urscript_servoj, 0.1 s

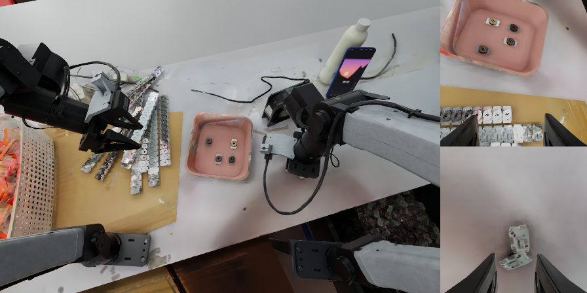R joints 23 90 53 -56 0 -53, 222 -185 47, -4 -2 -100, 97 -24 -3, 30. L joints 9 84 65 -78 45 89, 236 197 173, 3 -71 -71, -98 -17 13, 49. Camera 56 -4 554, 39 4 -92, 5 -100 -2
servoj([0.4044, 1.5656, 0.9225, -0.9706, 0.0085, -0.9310]) # right
rq_move(177) # right
servoj([0.1579, 1.4637, 1.1428, -1.3688, 0.7774, 1.5461]) # left
rq_move(127) # left

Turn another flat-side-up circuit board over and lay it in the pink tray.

servoj([0.3892, 1.5444, 0.8894, -0.9273, 0.0042, -1.0421]) # right
rq_move(124) # left
